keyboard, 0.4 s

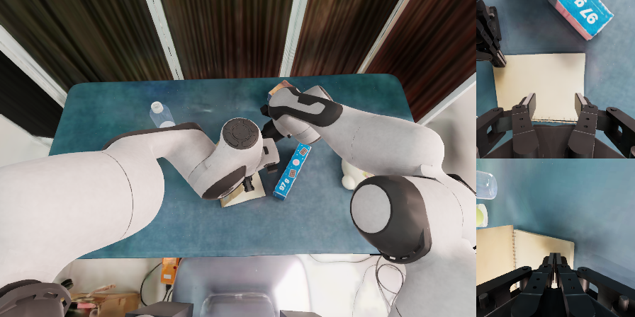R 23 842 416, -68 71 -19, 68 70 20, 1. L 5 744 277, 2 99 11, 25 10 -96, 50. Camera 869, -2 91 41, 100 2 0

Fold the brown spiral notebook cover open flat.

R> x1 L> a44 r6 s11 k2 l1
